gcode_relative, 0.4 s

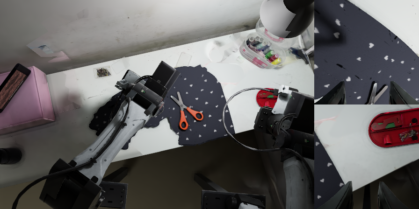R 291 -278 135, 38 -5 -92, -16 -99 -2, 28. L 336 64 91, 28 -1 -96, 86 -44 26, 47. Camera 175 37 910, 15 1 -99, 8 -100 0

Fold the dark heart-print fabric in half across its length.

T1 G91 G1 X0.0 Y0.0 Z0.0 A0.0 B0.0 C0.0 S28.5
T2 G91 G1 X-13.6 Y-41.8 Z2.1 A1.7 B4.2 C-9.2 S63.6
